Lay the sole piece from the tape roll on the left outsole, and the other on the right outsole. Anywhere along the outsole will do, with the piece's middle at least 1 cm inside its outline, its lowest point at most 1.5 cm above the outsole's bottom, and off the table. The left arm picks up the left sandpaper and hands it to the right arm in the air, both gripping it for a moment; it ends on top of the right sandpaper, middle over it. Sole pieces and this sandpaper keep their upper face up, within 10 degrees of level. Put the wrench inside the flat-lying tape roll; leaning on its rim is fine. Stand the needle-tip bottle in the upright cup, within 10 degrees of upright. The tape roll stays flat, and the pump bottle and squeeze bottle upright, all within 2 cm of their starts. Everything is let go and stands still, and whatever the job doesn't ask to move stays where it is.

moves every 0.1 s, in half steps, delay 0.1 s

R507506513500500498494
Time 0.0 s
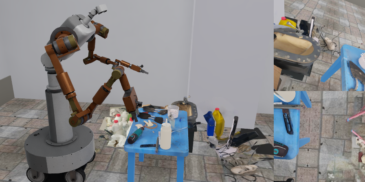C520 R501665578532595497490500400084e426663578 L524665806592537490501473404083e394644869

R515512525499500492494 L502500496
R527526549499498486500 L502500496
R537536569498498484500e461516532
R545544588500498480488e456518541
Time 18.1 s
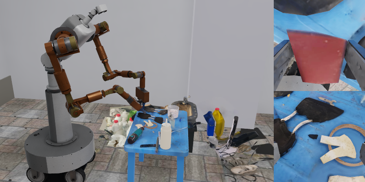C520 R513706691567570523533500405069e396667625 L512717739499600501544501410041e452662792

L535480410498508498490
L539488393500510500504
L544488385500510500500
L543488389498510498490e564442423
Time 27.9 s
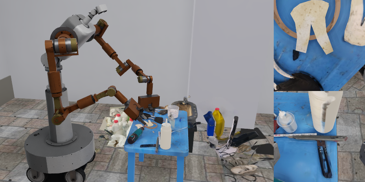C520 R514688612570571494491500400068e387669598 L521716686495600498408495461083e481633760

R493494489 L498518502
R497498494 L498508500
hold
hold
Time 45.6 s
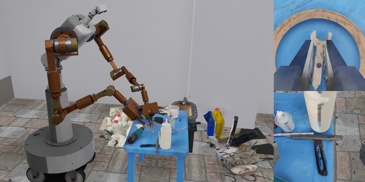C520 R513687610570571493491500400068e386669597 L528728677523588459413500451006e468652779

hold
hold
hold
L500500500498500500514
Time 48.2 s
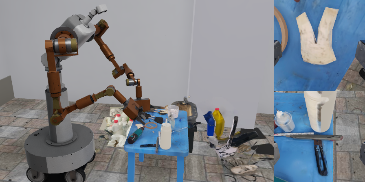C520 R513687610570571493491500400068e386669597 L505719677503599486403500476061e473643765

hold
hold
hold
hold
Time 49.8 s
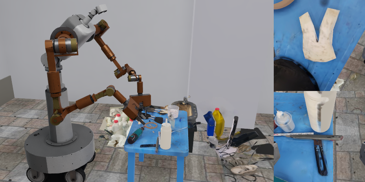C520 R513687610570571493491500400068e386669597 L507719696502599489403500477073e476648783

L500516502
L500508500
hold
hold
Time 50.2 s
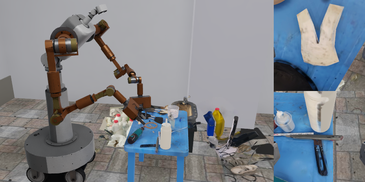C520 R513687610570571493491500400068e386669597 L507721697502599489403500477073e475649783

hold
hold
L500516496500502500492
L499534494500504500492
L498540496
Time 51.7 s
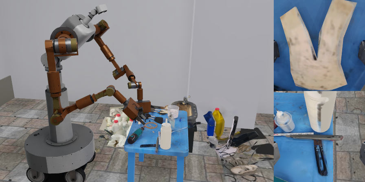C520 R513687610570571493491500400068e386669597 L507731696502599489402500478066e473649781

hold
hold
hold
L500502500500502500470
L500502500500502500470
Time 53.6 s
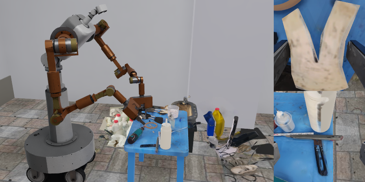C520 R513687610570571493491500400068e386669597 L514718697502599489403499475045e479645781

L620476514500482500490
L622482512500480500490
L602496510500482498490
L577506506500488498490
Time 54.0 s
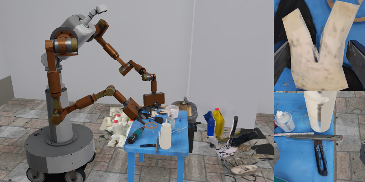C520 R513687610570571493491500400068e386669597 L539715700504599490408500462045e487637776

L543522504500494500490
L518530500
L504524500
L500514500
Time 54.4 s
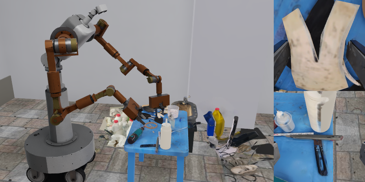C520 R513687610570571493491500400068e386669597 L544721701504599490409500459045e488634772

L500506500
hold
hold
hold
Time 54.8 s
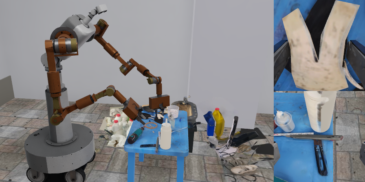C520 R513687610570571493491500400068e386669597 L544722701504599490409500459045e488634771

L500512502496500504490
L500522504493500509490
L500524504494498505490
L502522500
L500518500
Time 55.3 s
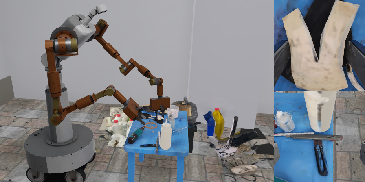C520 R513687610570571493491500400068e386669597 L544726701501599487409496459045e487634770

L500510500
L500504500
hold
hold
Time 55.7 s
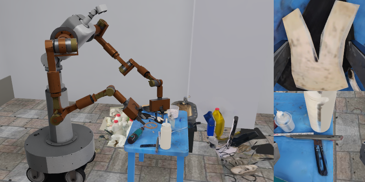C520 R513687610570571493491500400068e386669597 L544728701501599487409495459045e487634769

hold
L500500500500500500514
L500500500500500502509
hold
hold
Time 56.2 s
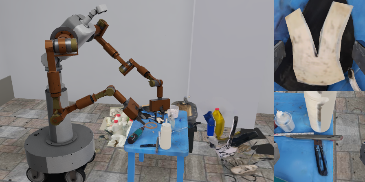C520 R513687610570571493491500400068e386669597 L544728701500599487409495459054e487633769

hold
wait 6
L500486502
L500470502
L498450516498496498505
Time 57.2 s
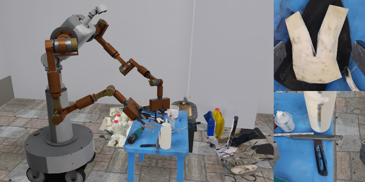C520 R513687610570571493491500400068e386669597 L544725701500599487409495459054e487635773

L495434531498492496505
L483444568497480494500
L471454589495470492500
L465462610495466490500
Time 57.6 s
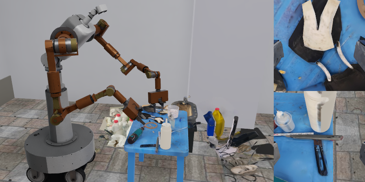C520 R513687610570571493491500400068e386669597 L540712712506599484416497447059e486641792

L463460612493464489500
L462462617493462489500
L460462615493462491500
L461462607495464490500e433532591
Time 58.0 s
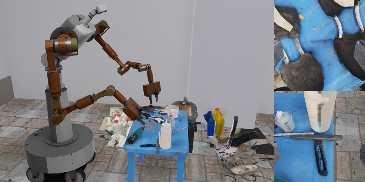C520 R513687610570571493491500400068e386669597 L533702735519597482434499425059e477650817

L464464600495466490500e434526579
L468472580495472492500
L475478569497478494500
L483484546498486496500
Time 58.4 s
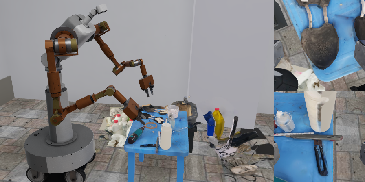C520 R513687610570571493491500400068e386669597 L527696752528595484451500413059e466654832

L487490533498490498500
L492494521498492498500
L495496513
L499498506
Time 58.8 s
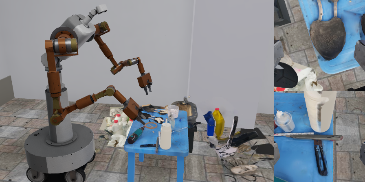C520 R513687610570571493491500400068e386669597 L525694757530594484456499410059e462655836

hold
hold
hold
hold
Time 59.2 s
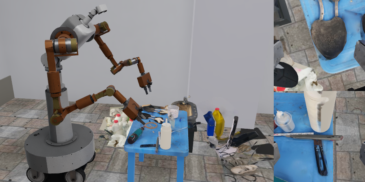C520 R513687610570571493491500400068e386669597 L525694758531594485456499410059e462655837

hold
hold
hold
hold
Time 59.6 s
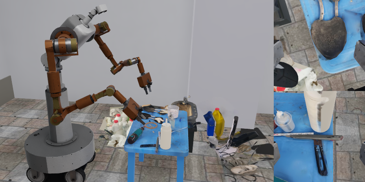C520 R513687610570571493491500400068e386669597 L525694758531594485456500410059e462655837

hold
hold
hold
hold
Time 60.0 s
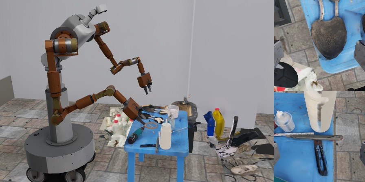C520 R513687610570571493491500400068e386669597 L525694758531594485456500410059e462655837

hold
hold
hold
hold
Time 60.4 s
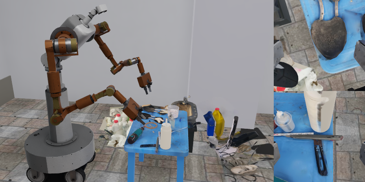C520 R513687610570571493491500400068e386669597 L525694758531594485456500410059e462655837

done
